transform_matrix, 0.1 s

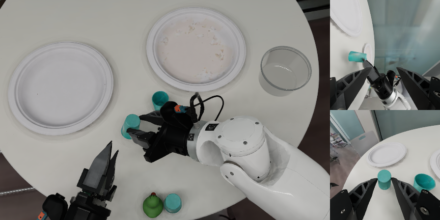R 409 5 86, 58 60 -54, 57 -78 -26, 31. L 343 64 165, 78 -62 0, 1 0 100, 60. Camera 168 20 750, 35 -12 -93, -31 -95 0
right matrix: 0.579 0.568 0.585 0.409 0.156 -0.781 0.605 0.005 0.800 -0.259 -0.541 0.086; gripper: 0.031
left matrix: 0.622 0.005 0.783 0.343 0.783 0.001 -0.622 0.064 -0.004 1.000 -0.004 0.165; gripper: 0.060

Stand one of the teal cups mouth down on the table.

right matrix: 0.522 0.650 0.553 0.413 0.313 -0.748 0.584 0.011 0.793 -0.132 -0.594 0.081; gripper: 0.000
left matrix: 0.621 0.005 0.784 0.343 0.784 0.002 -0.621 0.064 -0.004 1.000 -0.003 0.165
